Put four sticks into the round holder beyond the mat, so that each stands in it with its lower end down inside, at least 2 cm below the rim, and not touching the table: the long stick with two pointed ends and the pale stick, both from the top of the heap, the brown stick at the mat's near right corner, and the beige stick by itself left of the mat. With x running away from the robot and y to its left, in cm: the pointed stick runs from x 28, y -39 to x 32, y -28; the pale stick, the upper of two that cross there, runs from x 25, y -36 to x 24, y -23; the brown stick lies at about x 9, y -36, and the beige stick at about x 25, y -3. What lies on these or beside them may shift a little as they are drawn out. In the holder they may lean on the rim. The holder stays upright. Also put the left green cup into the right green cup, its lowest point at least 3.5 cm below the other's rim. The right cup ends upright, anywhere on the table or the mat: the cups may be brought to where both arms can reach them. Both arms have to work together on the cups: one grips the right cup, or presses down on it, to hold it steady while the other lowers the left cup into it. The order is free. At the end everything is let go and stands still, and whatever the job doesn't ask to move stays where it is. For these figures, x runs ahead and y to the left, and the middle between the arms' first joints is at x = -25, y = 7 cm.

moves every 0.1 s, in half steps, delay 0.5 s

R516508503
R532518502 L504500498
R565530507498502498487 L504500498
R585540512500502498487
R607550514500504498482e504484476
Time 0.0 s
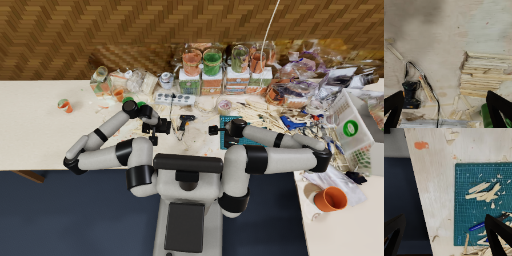C562 R545762374500600501507499600089e597674318 L456760384501600501400501505089e392705327

R615556513498504500489e503490482
R619552515498504498482
R615552515498502498489
R613556514498502500482
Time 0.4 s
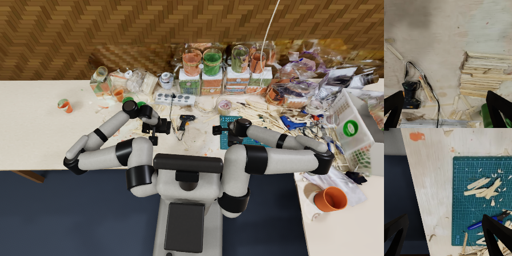C562 R551765376499600501506500600079e598673316 L456760384501600501400501505089e392705327

R615558511498502500489
R605560510498500498485
R597562509498500498492
R567560505498498500492
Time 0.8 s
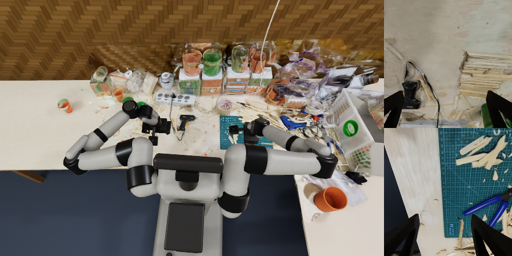C562 R573774381499600501508499600055e599673313 L456760384501600501400501505089e392705327

R552556500
R528544498
R516534497
R506520494
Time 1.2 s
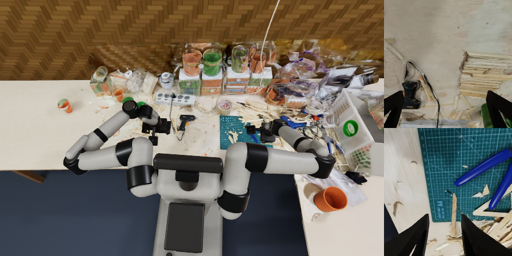C562 R597784386500600501510499599033e599677315 L456760384501600501400501505089e392705327

R502510494
R502504494
R502504494
R502504494
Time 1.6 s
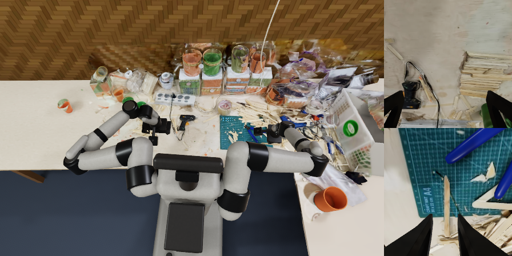C562 R606792388500600501510499599028e599684318 L456760384501600501400501505089e392705327

R502504494
R502504494
R502504494
R500502496
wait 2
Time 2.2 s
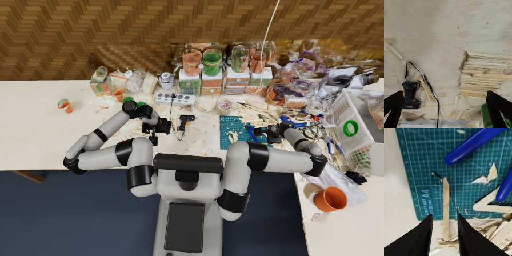C562 R606794388500600501510499600028e599686319 L456760384501600501400501505089e392705327

R502514500
R500522502
R500522498
R496516502
R500512504
R502512502
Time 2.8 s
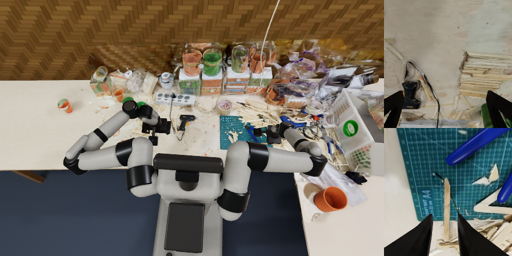C562 R606794387500600501509499600028e599686319 L456760384501600501400501505089e392705327

R498512502
R498510504
R498506502
R500506500
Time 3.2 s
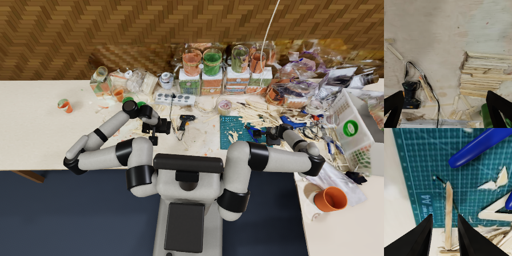C562 R607798387500600500509500600028e599688320 L456760384501600501400501505089e392705327

R502508502
R500510502
R500506502502500502495
R498502502502500502495
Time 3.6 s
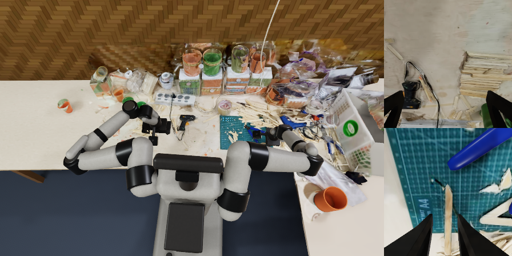C562 R607800387500600500509500600028e598690321 L456760384501600501400501505089e392705327

R498502500500502500492
R498502498500502500492
R496502500500500500492
R498502500500500500493
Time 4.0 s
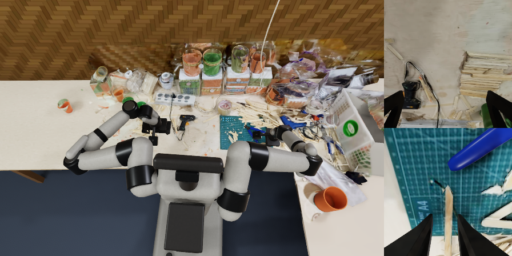C562 R607801387500600500509500600027e598691321 L456760384501600501400501505089e392705327

R498502500500502500495
R498500500500500500495
R500500500500500500495
R500500500500500500495
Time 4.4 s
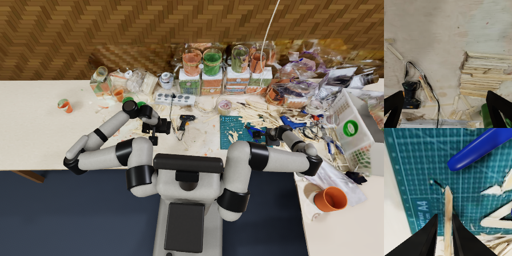C562 R607801387500600501509499600015e598691321 L456760384501600501400501505089e392705327

R500502500500500500495
R500502500500500500506
hold
hold
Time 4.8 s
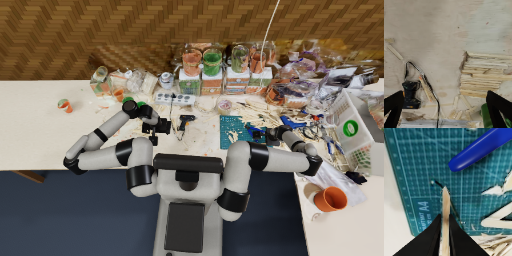C562 R607801387500600501509499600009e598691321 L456760384501600501400501505089e392705327

hold
R496492502
R492482505500502502500
R483454517505506510500
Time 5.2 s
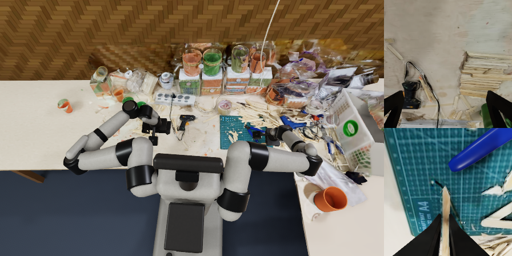C562 R607801387500600501509499600008e598691321 L456760384501600501400501505089e392705327

R478428528507512516500
R472410548510516521500
R458406561512520527500
R442416577514520531500
R430430582515520533500
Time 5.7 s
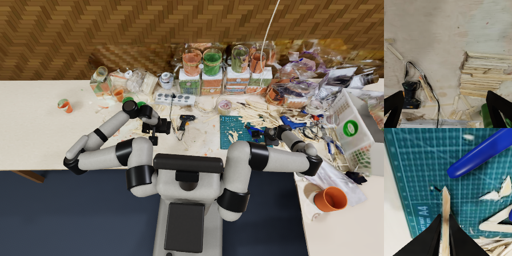C562 R604800388497600502510498600009e598690321 L456760384501600501400501505089e392705327

R424442582513520533500
R418444586513520533500
R421444590515520533500
R421444592517520533500
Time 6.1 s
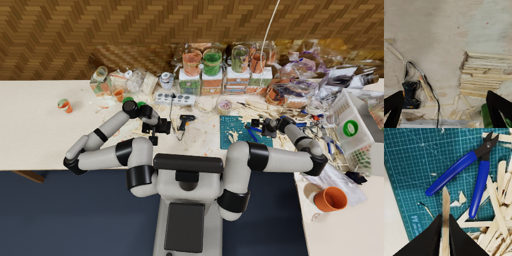C562 R595786398480597511522493597009e599685320 L456760384501600501400501505089e392705327

R423456592514520531500
R421464592515520533500
R415474593515520533500
R413488591513522533500
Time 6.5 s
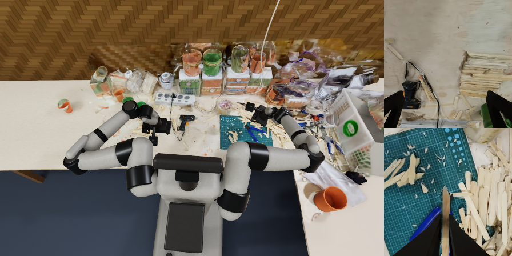C562 R578774414460588524537492592009e598687324 L456760384501600501400501505089e392705327

R416498585513520533500
R420502580512518531500
R446526556508512521500
R461542537507508516500
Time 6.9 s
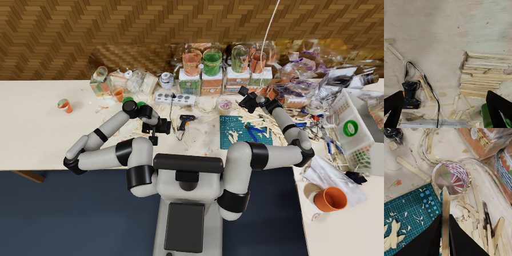C562 R562765434445573540552492585009e593695331 L456760384501600501400501505089e392705327

R485564515503504508500
R502576502
R508560495
R504540496
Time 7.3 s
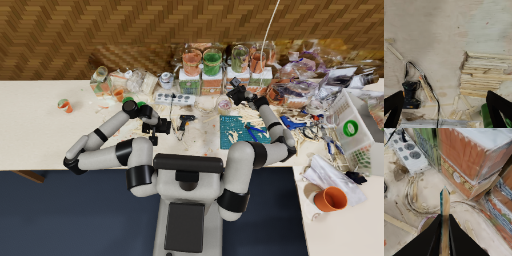C562 R546765450438557554564498577009e585707340 L456760384501600501400501505089e392705327

R500512500502496500516
R500498502502496500516
R504492502502498500511
R506494502
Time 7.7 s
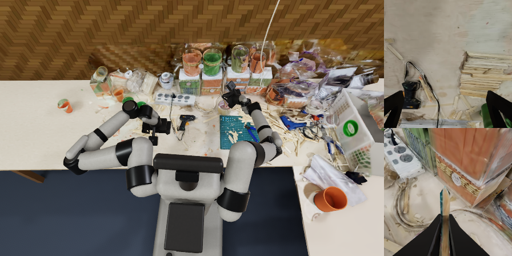C562 R544778454437553557568500574009e577715344 L456760384501600501400501505089e392705327

R506494502
R506492504
R506496500
R506498500
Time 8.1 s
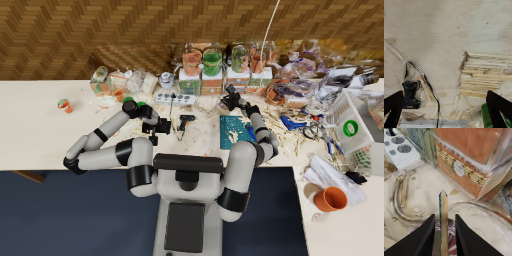C562 R543782453437553557567500574023e574718345 L456760384501600501400501505089e392705327

hold
hold
hold
hold
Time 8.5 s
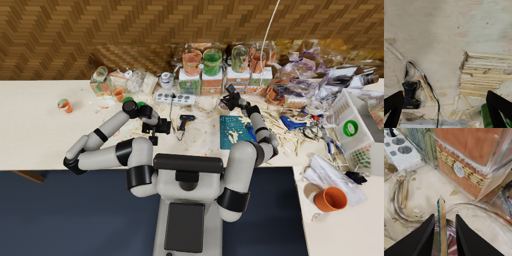C562 R543782453437552557567500574023e575717344 L456760384501600501400501505089e392705327

R505494492497496492500
R513492481497490484500
R530482468494484472500
R539484453491480463500
R554486446491476455500
R564486447490474451500
R572500450488472449500
R575508454488472449500
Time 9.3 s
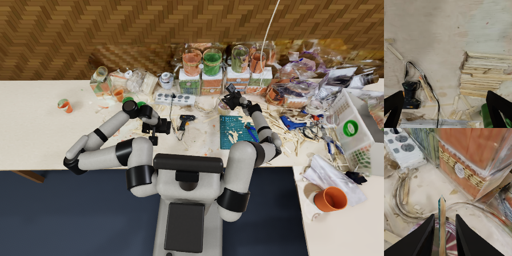C562 R545779451437556554563496578023e577714343 L456760384501600501400501505089e392705327

R577516460488472449500
R577522460488472449500
R576522464490472451500
R580524464490472451500
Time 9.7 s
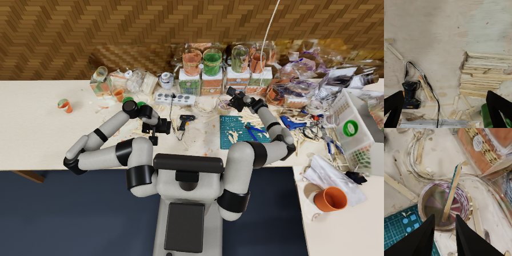C562 R554778441450577539544484588023e585703340 L456760384501600501400501505089e392705327

R576528466491476457500
R570528469491478461500
R558534472492484471500
R544536477495488480500
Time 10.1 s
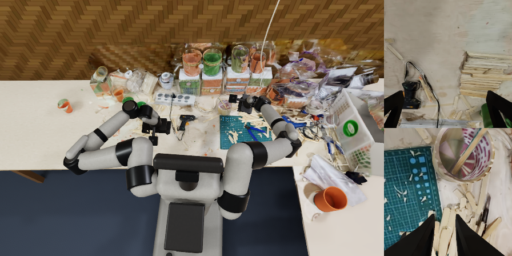C562 R568781433475594524517480596023e587696340 L456760384501600501400501505089e392705327

R529532486497496490500
R511530491
R500524494
R498514496
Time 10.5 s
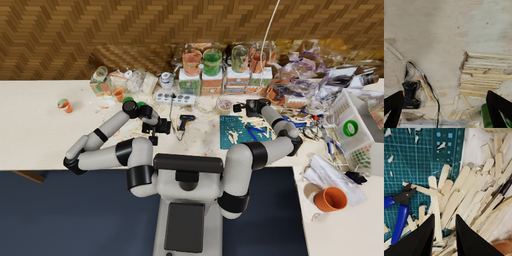C562 R582787426501599516495484599023e586693340 L456760384501600501400501505089e392705327

R498506500
hold
hold
hold
